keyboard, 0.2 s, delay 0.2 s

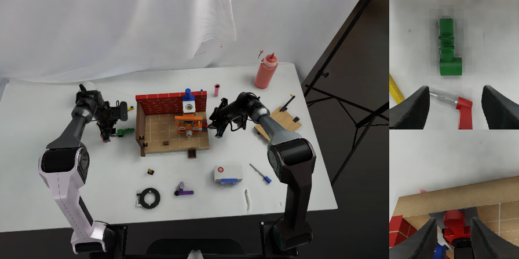R 65 866 435, -49 87 10, -18 2 -98, 33. L -335 865 410, 1 100 1, 16 1 -99, 51. Camera 940, -1 91 42, 100 1 0

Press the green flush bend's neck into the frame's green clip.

L> a1 f1 s1
